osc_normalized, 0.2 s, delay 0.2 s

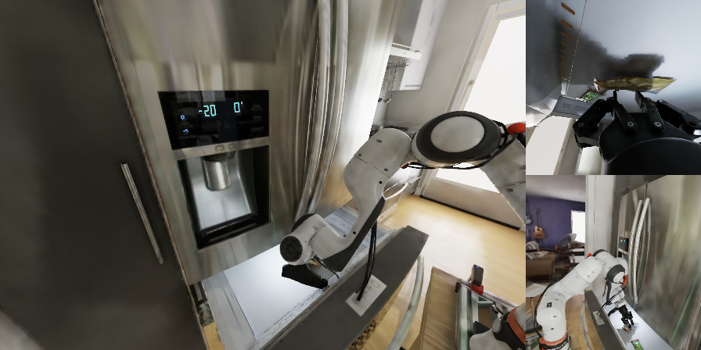R 565 21 -145, 21 -65 -73, 92 38 -7, 42. Camera 265 549 514, 67 -61 -41, -68 -73 -3

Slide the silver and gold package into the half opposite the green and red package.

[-0.027, 0.153, -0.001, 0.043, -0.009, -0.092, 0.00]
